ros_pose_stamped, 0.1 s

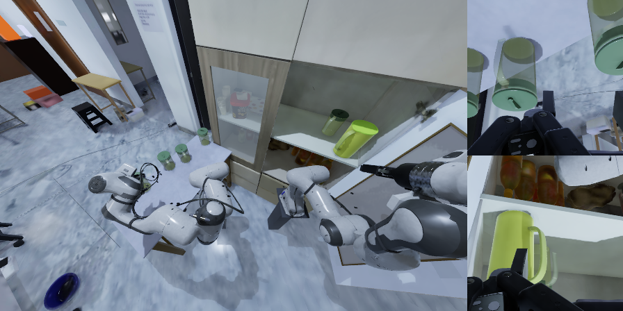R -164 -380 661, 62 -16 -76, 26 97 0, 89. L -26 753 342, 55 23 -81, -35 94 2, 52. Camera -454 136 1104, 63 2 -78, 2 -100 -1
right_pose: {position: {x: -0.1636, y: -0.3797, z: 0.6609}, orientation: {x: 0.121, y: 0.931, z: -0.044, w: 0.341}}
right_gripper: {position: 0.0888}
left_pose: {position: {x: -0.0262, y: 0.7533, z: 0.3423}, orientation: {x: -0.167, y: 0.936, z: 0.066, w: 0.304}}
left_gripper: {position: 0.0522}

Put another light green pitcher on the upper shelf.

right_pose: {position: {x: -0.1638, y: -0.3797, z: 0.6609}, orientation: {x: 0.121, y: 0.931, z: -0.044, w: 0.341}}
left_pose: {position: {x: -0.0452, y: 0.8352, z: 0.2920}, orientation: {x: -0.216, y: 0.916, z: 0.080, w: 0.329}}
left_gripper: {position: 0.0518}
